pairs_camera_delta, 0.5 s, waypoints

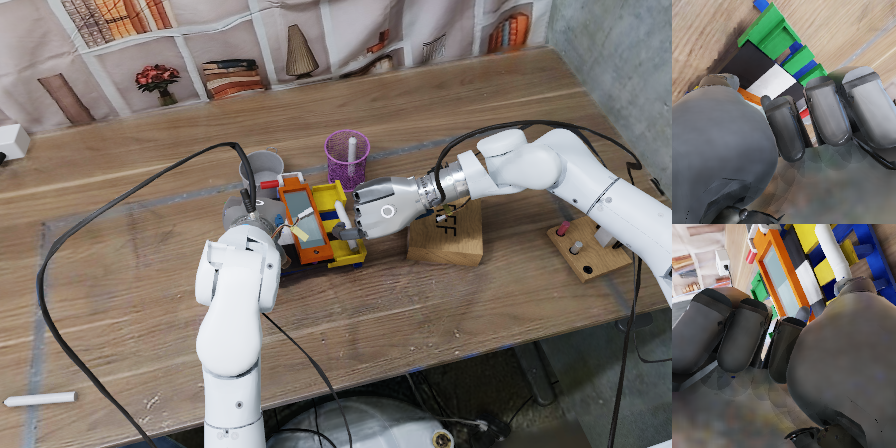R 32 -2 927, -41 2 91, 90 -15 41, 33, tips -36 -148 228, -31 -188 228, -10 -145 131, 11 -149 125, 27 -153 115. L -94 37 849, 0 51 86, -30 -82 49, 32, tips -29 144 235, -28 184 235, -4 146 139, 19 148 135, 33 153 123. Camera 875, 0 -55 -83

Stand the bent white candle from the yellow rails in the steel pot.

R: position x=-3 y=+2 z=+10 rotation rx=-1.3 ry=-0.3 rz=-1.1 grip=-1 index index_x=+0 index_y=+1 index_z=+0 little little_x=+0 little_y=+0 little_z=+0 | L: position x=-1 y=+0 z=+0 rotation rx=+0.1 ry=-0.2 rz=+0.1 grip=+2 thumb thumb_x=+0 thumb_y=+1 thumb_z=+0 index index_x=+0 index_y=-1 index_z=+0 ring ring_x=+0 ring_y=+0 ring_z=+0
